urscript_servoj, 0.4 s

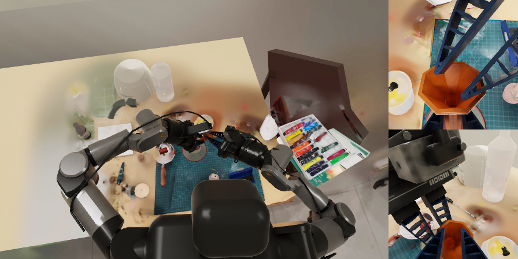R joints -18 -50 19 -129 119 -40 81, 406 -30 245, 54 77 -35, 82 -57 -1, 17. L joints -76 59 -68 -101 -78 -46 -60, 411 1 189, 13 -64 -76, -99 -16 -3, 16. Camera 19 37 1217, 39 -1 -92, -3 -100 -1
servoj([-0.3092, -0.8726, 0.3231, -2.2591, 2.0723, -0.6944, 1.4118]) # right
rq_move(212) # right
servoj([-1.3322, 1.0294, -1.1861, -1.7625, -1.3593, -0.8030, -1.0418]) # left
rq_move(215) # left

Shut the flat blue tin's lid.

servoj([-0.3112, -0.8959, 0.3143, -2.2606, 2.0255, -0.6871, 1.3801]) # right
rq_move(210) # right
rq_move(255) # left
